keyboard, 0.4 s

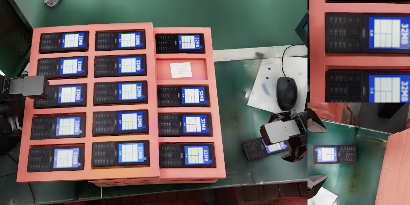R 339 829 188, -16 99 -4, -26 0 96, 87. L -329 776 250, 17 99 0, 3 0 -100, 106. Camera 914, 0 94 34, 100 0 0

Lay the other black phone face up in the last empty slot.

R> f1 x1
